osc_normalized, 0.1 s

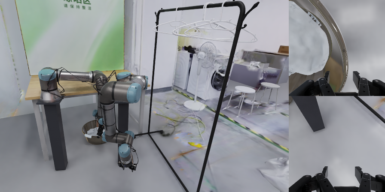R -367 -317 276, 35 -14 -93, -38 -93 0, 66. L 268 -33 152, -6 40 -92, -99 -15 0, 57. Camera -1361 -212 1304, 91 -18 -38, -16 -98 6

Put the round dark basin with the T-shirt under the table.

[0.000, 0.000, 0.000, 0.000, 0.000, 0.000, -0.50, 0.002, -0.003, 0.001, 0.005, 0.003, 0.001, -0.51]
